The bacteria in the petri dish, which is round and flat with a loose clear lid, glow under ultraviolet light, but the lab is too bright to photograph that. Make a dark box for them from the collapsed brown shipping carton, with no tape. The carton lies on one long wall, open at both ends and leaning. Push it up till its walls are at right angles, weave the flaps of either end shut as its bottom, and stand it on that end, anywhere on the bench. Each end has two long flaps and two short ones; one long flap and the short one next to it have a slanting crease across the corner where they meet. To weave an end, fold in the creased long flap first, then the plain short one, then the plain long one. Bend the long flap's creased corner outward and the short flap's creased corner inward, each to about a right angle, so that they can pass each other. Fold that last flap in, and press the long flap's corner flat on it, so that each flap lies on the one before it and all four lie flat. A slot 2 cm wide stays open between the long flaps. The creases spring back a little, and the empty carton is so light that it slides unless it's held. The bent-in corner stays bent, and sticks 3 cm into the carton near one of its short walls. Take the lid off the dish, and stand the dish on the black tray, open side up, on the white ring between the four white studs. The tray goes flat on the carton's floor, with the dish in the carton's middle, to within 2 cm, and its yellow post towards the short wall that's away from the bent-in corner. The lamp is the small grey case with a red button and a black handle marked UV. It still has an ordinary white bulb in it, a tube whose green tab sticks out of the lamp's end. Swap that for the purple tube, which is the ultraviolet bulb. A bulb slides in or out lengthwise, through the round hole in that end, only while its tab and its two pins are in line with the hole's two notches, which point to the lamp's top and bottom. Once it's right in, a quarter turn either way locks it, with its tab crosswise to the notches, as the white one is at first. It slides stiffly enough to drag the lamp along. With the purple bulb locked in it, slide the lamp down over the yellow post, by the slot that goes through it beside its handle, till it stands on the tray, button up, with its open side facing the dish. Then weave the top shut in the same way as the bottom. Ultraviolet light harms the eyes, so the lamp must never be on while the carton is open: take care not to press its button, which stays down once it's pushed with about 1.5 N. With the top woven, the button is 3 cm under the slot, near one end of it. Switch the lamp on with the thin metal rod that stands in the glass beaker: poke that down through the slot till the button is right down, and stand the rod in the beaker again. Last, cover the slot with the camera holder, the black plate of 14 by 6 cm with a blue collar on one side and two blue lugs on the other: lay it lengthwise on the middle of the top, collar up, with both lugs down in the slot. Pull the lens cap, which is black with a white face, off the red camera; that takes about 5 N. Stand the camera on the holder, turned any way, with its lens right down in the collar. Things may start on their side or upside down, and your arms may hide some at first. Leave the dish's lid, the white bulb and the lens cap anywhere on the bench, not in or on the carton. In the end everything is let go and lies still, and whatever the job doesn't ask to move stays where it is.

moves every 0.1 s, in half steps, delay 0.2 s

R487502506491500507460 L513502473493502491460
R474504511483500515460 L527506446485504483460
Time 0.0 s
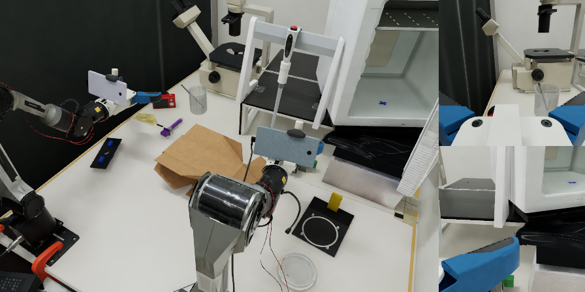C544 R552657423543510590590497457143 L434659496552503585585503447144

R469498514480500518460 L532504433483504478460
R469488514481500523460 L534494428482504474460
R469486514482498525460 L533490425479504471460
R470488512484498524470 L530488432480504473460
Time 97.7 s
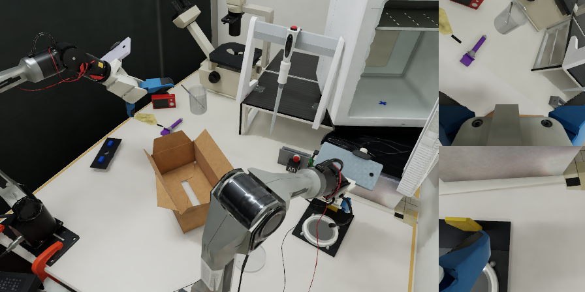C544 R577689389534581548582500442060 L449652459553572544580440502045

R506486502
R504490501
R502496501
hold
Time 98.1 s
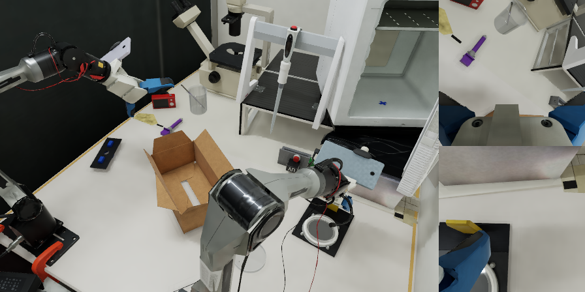C544 R577688389536580549581499442060 L449652459553572544580440502045

hold
hold
R508514507
R513524516
R516530519
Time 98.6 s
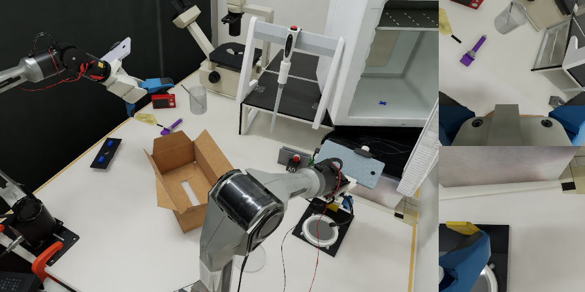C544 R578687389536579549581499441060 L449652459553572544580440502045

R511526515
R509520514
R509518516
R510518519
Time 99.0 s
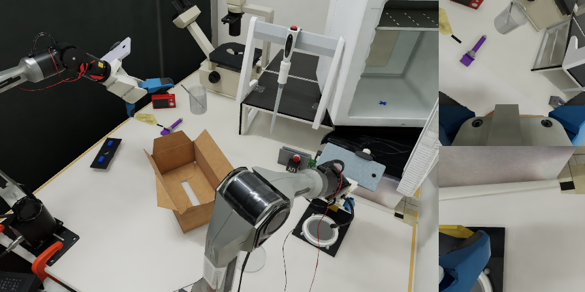C544 R580691390537580548580499441060 L449652459553572544580440502045

R510518519
R508518518
R508518518
R507516516
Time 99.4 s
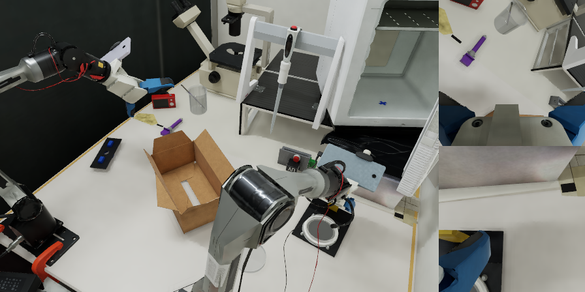C544 R581693391537580548580499441060 L449652459553572544580440502045

R504512512502498501488
R501508509502498501488
R501506509502498501494
R500508504
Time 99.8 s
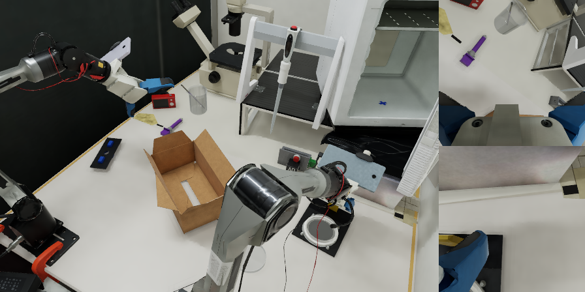C544 R582695393537579549581499441052 L449652459553572544580440502045

R499510504
R499508502
R501504503499500502488
R501500503500500500488
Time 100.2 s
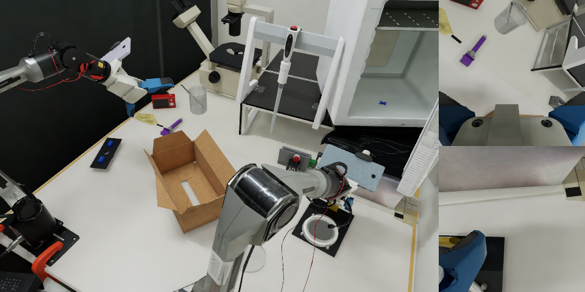C544 R582695394536579549581499441049 L449652459553572544580440502045

R501498503500500500494
hold
hold
hold
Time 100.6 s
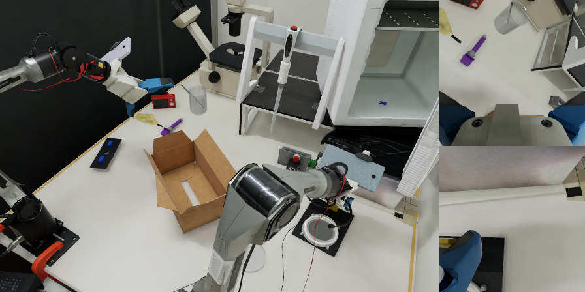C544 R582695394536579549581499441038 L449652459553572544580440502045

R498500499499500502487
R499502497499500502487
R499502497497500501494
hold
hold
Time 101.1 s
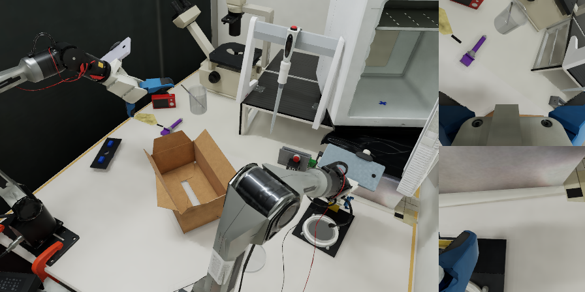C544 R582695394536579549581500441028 L449652459553572544580440502045

hold
R498502499500500500488
R498502499500500500488
R498502499500500500488
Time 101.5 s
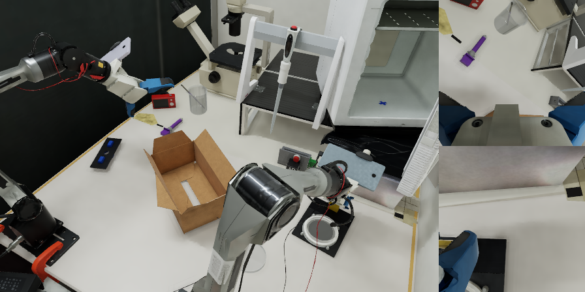C544 R582695394536579549581500441028 L449652459553572544580440502045

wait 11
R496474499
R494446500500498500490
R469412507500492500490
R454376519503486497490
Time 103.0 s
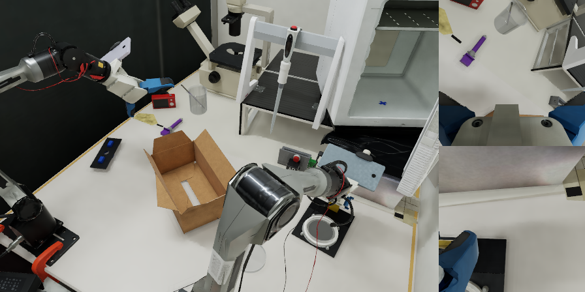C544 R582695394536580548581500441028 L449652459553572544580440502045

R450344534507484492490
R475364537513490490490
R473364537513490490490
R461362534510488491490
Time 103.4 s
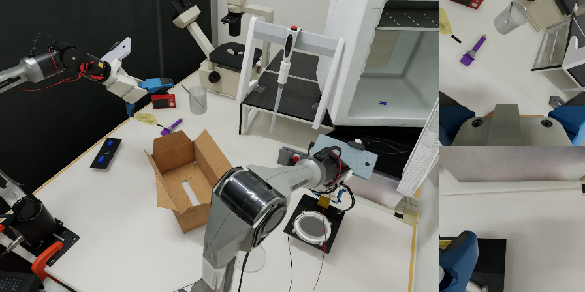C544 R572685393528584547585500448028 L449652459553572544580440502045

R445350532509486493490
R427348540512480492490
R416352545514478492490
R417378543511478494490
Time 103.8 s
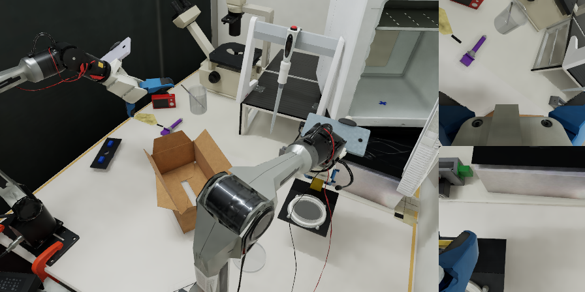C544 R564670397524583549590500456028 L449652459553572544580440502045

R421400538511480494490
R424416535511482494490
R454430525511490494490
R453432527513488494490
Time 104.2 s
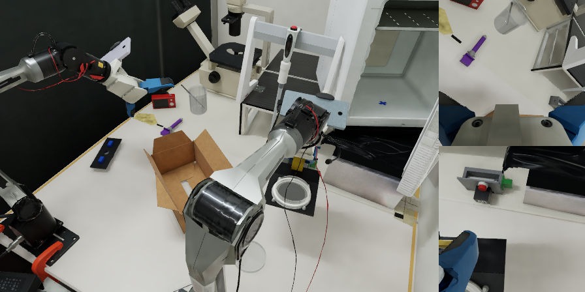C544 R550658403517583553595501468028 L449652459553572544580440502045

R445432532513486494490
R432430536513482494490
R447434531515486495490
R445434530515488495490
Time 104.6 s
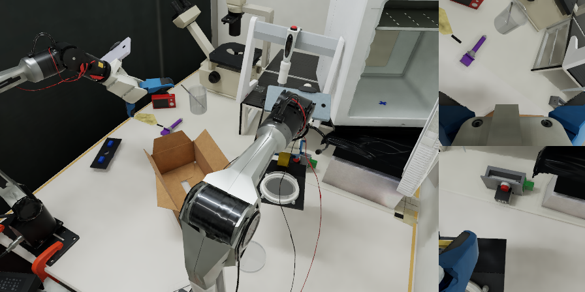C544 R540656405512584553597500477028 L449652459553572544580440502045

R440434535515486495490
R425434538515482495490
R445436530516488498490
R445438530516488498490
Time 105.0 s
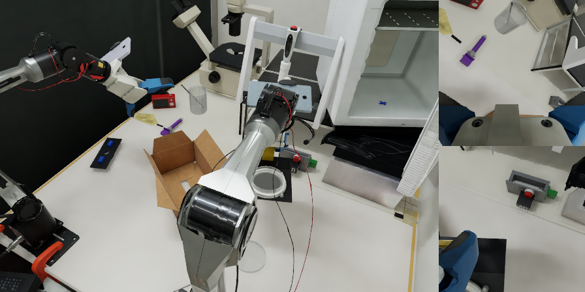C544 R530654409507584554599500487028 L449652459553572544580440502045

R438438532514486497490
R425436538516482498490
R444440534516488498490
R444446534513488499490
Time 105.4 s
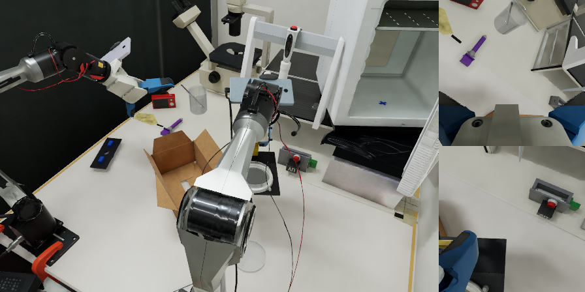C544 R519652412502584555600500497028 L449652459553572544580440502045

R437450536513486499490
R425452540513482499490
R445456532513488501490
R444456534513488501490
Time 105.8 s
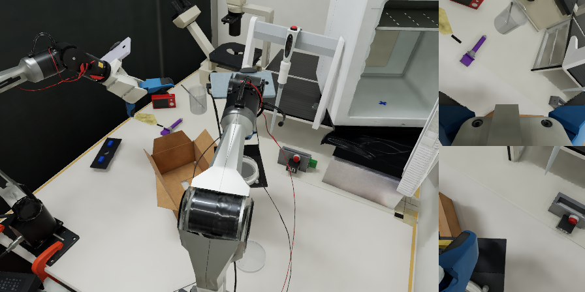C544 R509651416496583556600499507028 L449652459553572544580440502045

R436458538513486501490
R422456541513482501490
R440456535514486503490
R440456535514486503490
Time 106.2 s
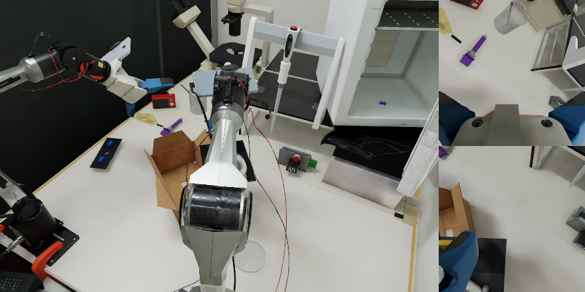C544 R498651419491583555599499517028 L449652459553572544580440502045

R432456536514484503490
R420456542515482501490
R435456535514486503490
R435454535514486503490
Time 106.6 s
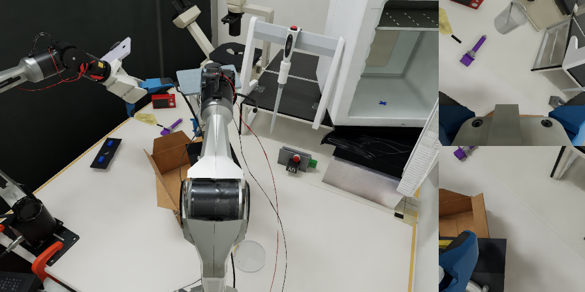C544 R488652423486583553597500526028 L449652459553572544580440502045

R437454536514486503490
R434454537514484503490
R437454531514484503490
R456454524514490503490
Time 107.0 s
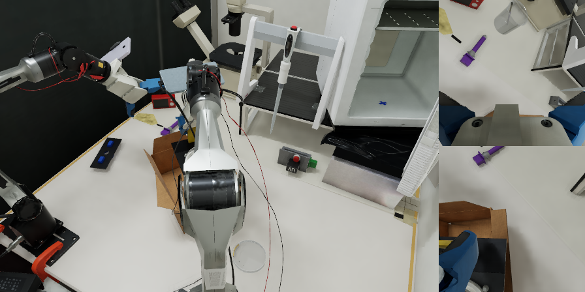C544 R478653427481583552594500534028 L449652459553572544580440502045

R467462519513494505490
R473468520513496505490
R474470522513496505490
R474472522513496505490
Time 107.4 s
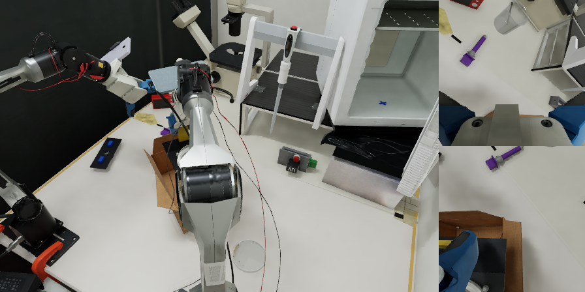C544 R472654428478583551592500540028 L449652459553572544580440502045

R476470523513496505490
R476468523515496506490
R476466523515496506490
R476466523515496506490
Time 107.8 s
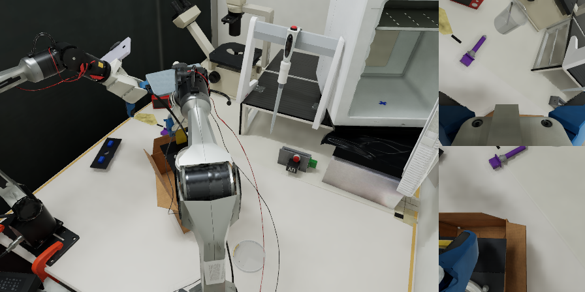C544 R470656429477584550591500542028 L449652459553572544580440502045

R479462520513498505490
R484460520513500505490
R486456518515500506490
R488454519515500506490
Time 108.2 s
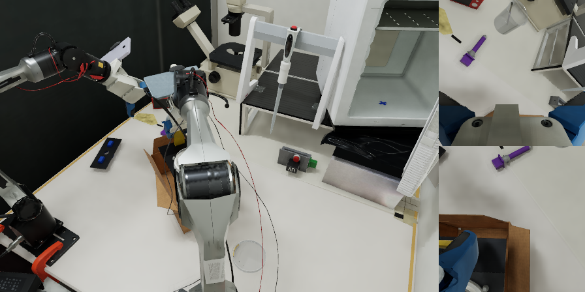C544 R468658429476584549590500544028 L449652459553572544580440502045

R490452520515500506490
R490450520515502506490
R491452518513502505490
R493460512511500504490
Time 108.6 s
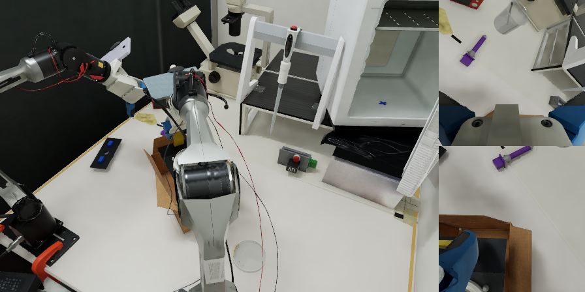C544 R468659430476583550590500544028 L449652459553572544580440502045

R495472507507500503490
R499486502
hold
hold
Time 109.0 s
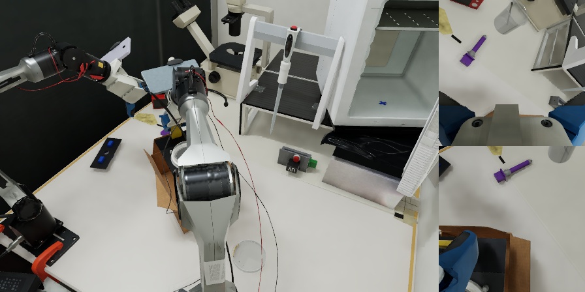C544 R467653432474580554590499544028 L449652459553572544580440502045

hold
R499520504
R496538505499502497490
R495566507
R497588503
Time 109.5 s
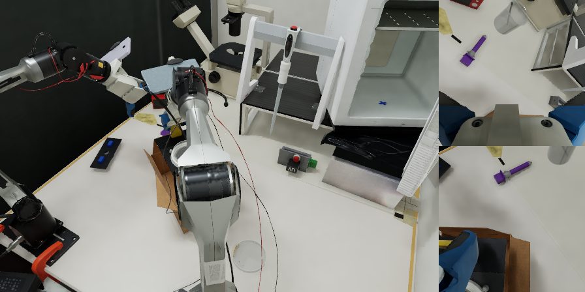C544 R467654432474579555590499544028 L449652459553572544580440502045

R502570501
R504574501
R502580505
R502566505
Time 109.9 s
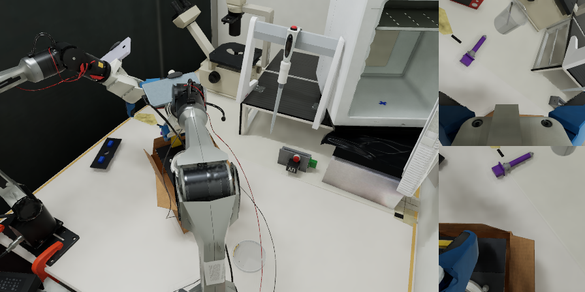C544 R466664432475580555590499543028 L449652459553572544580440502045

R502578501
R502588501
R502572501
R504576500
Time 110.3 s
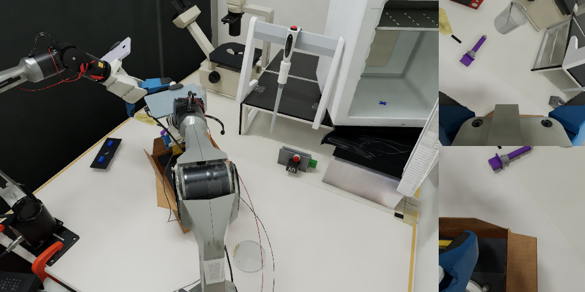C544 R466673433475579556590499543028 L449652459553572544580440502045

R504572500
R504570501
R504558500
R505552498
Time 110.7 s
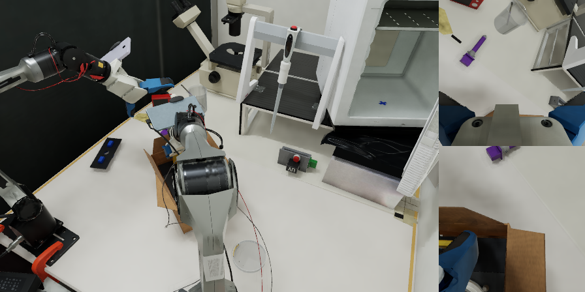C544 R465683433474579555590499544028 L449652459553572544580440502045

R506546496
R506542496
R506540496
R507540494
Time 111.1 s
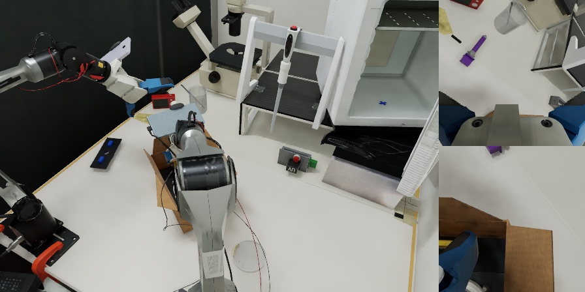C544 R465688433474579556590499544028 L449652459553572544580440502045

R507540494
R507540494
R507540494
R507534494
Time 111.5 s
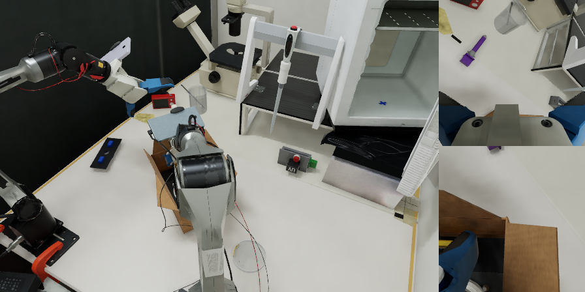C544 R464691433474579556590499544028 L449652459553572544580440502045

R507528492
R507526492
R507526492494500498490
R507526492494500498490
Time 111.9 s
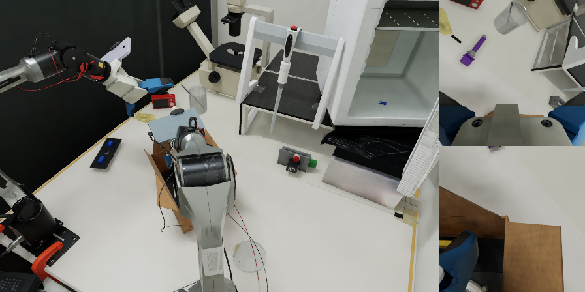C544 R464693434474579556590499544028 L449652459553572544580440502045

R507528492494500498490
R507526492494500498490
R507522492
R506518490
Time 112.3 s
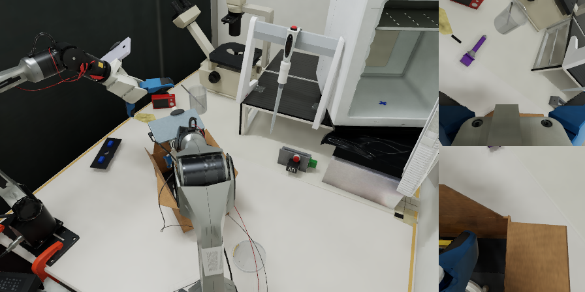C544 R464693434474579556590499544028 L449652459553572544580440502045

R506516490
R505516491
R505514491
R505514491
R504514491
R501512492
R501510492
R501510492
R501510492
R501510492
R501510492
R500508494
R500508494
R500508494
R500508494
R500508494
R500506494
R502506494
R502506494
R501506496
R501506496
R501506496
R501504496
R500506496
R501506496
R501504496
R501504496
R501504498
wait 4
R501502498500500500521
R501502498500500500521
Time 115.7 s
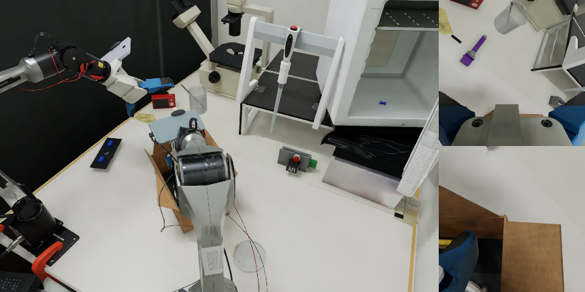C544 R465694434474579556590499544028 L449652459553572544580440502045

R499498502500500500514
R485460527512500502500
R483450534516500504500
R485456528514500503500
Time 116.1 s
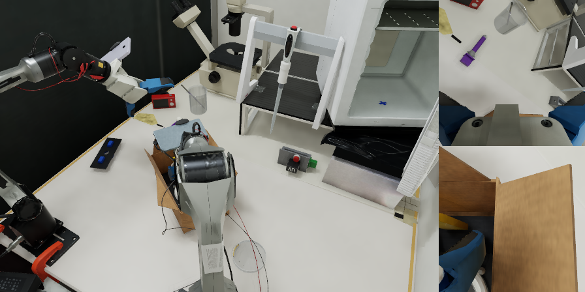C544 R468701429476584549590501543047 L449652459553572544580440502045

R487464523512500502500
R493472519510502502500
R496482511506502502500
R505460491
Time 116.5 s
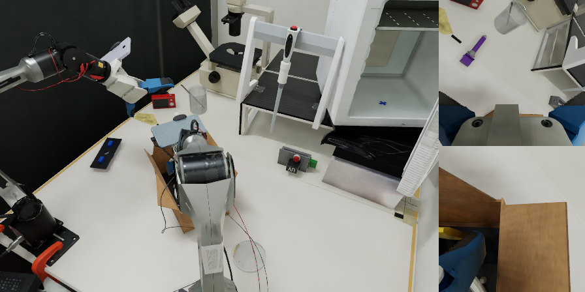C544 R466697432475581553590499544047 L449652459553572544580440502045

R513436471
R518404460
R521390457
R528386455504502500500
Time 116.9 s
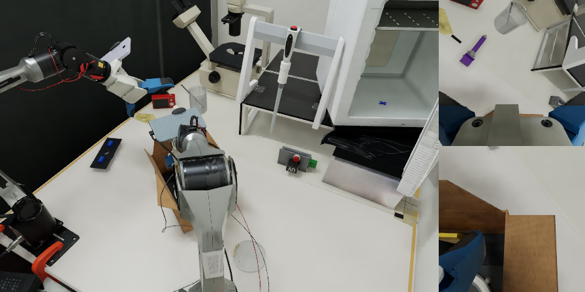C544 R466688431474579556590499544047 L449652459553572544580440502045

R536388456513506501500
R563406460516514502500
R588426461515520501500
R597454466511522500500
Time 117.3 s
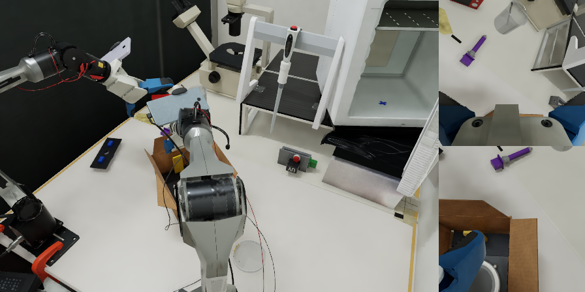C544 R469666426474574562590496542047 L449652459553572544580440502045

R592472473506522500500
R586480477504520500500
R585488479503522499500
R587494480501522498500
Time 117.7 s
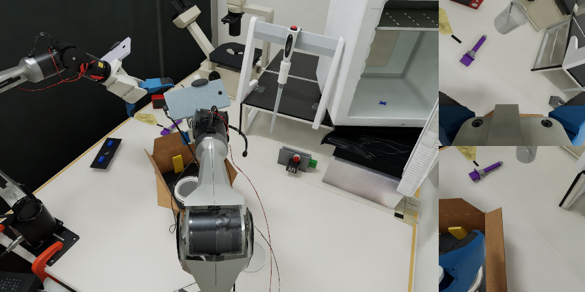C544 R484655422482568571595493530047 L449652459553572544580440502045

R586498482500522500500
R591510481502526501515
R591518481503526499515
R581522484504526501507
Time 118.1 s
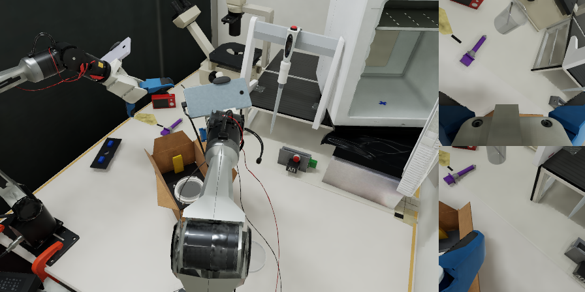C544 R498651420492565576598492517051 L449652459553572544580440502045

R582526489508528501500
R585532490513530501500
R578532492513528501500
R578538492513526501500
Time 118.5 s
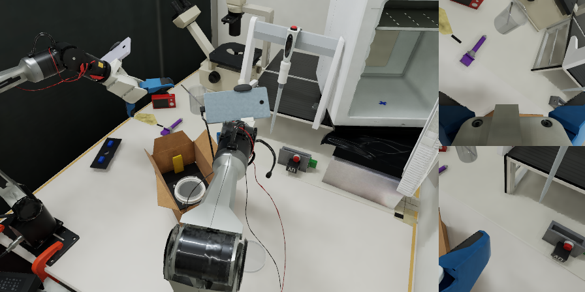C544 R511654418503562578600492502061 L449652459553572544580440502045

R580540492513526501500
R585544492511528500500
R582548493511528500500
R582556493510528502500
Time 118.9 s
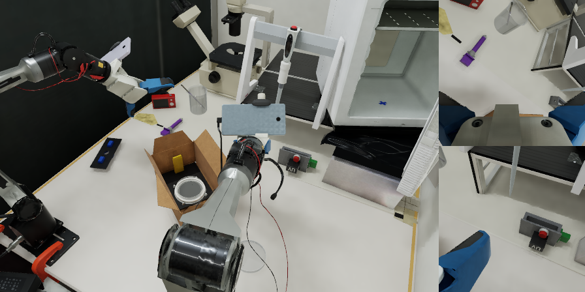C544 R523659416515556582599492487061 L449652459553572544580440502045

R582560493507526503500
R581564495507526503500
R579566496507524503500
R576568497506522502500
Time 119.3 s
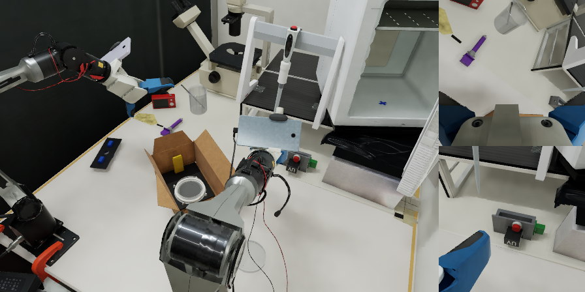C544 R536666416528550582596494472061 L449652459553572544580440502045

R568576502506518502500
R558580510503516503500
R549578512503514503500
R532558506501510503500
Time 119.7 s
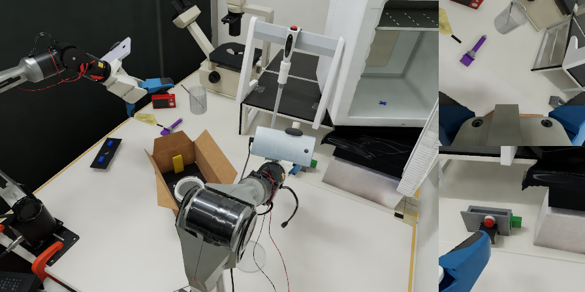C544 R547675416537547580592496460061 L449652459553572544580440502045

R521550506503506503500
R516548508503506503500
R512552509501504503500
R506548507
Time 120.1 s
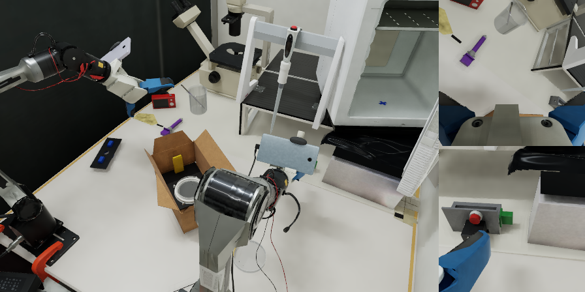C544 R552683419540545580590497457061 L449652459553572544580440502045

R506540507499502502500
R504534506
R504530506
R502526507501502503500
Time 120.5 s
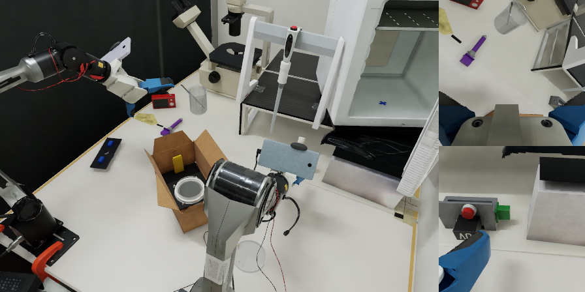C544 R553689420541545580590498456061 L449652459553572544580440502045

R503524508
R502524507
R503520503
R501516503
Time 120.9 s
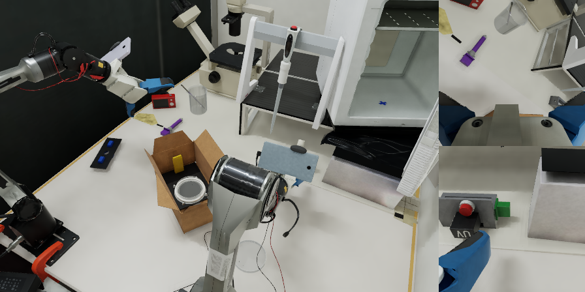C544 R554692422541545580589498455061 L449652459553572544580440502045

R502512501
R502510501
R503512499
R501512498
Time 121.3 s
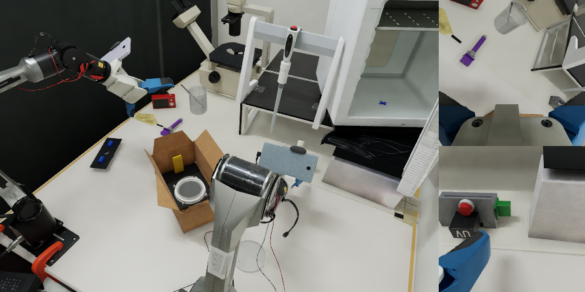C544 R554693422541544580589498455061 L449652459553572544580440502045

R501510498
R501506498
hold
hold
